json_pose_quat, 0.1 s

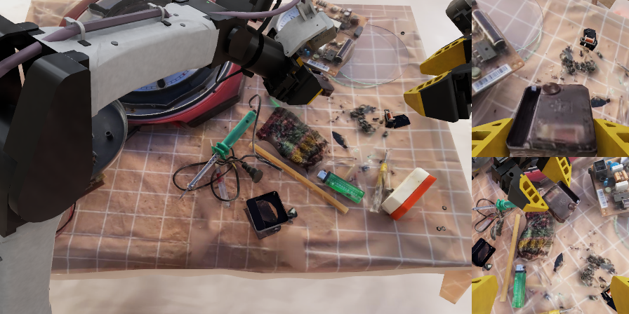R 365 -237 178, 26 73 -63, 81 -52 -27, 82. L 431 -93 94, 15 -74 -65, -92 -35 19, 56. Camera 54 3 556, 43 4 -90, 5 -100 -2
{"right": {"position": [0.365, -0.237, 0.178], "rotation": [0.305, -0.817, -0.383, -0.303], "gripper": 0.082}, "left": {"position": [0.431, -0.093, 0.094], "rotation": [0.303, 0.770, -0.482, 0.287], "gripper": 0.056}}

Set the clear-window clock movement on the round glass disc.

{"right": {"position": [0.386, -0.212, 0.174], "rotation": [0.357, -0.729, -0.474, -0.341], "gripper": 0.081}, "left": {"position": [0.424, -0.105, 0.116], "rotation": [0.366, 0.682, -0.569, 0.278], "gripper": 0.051}}
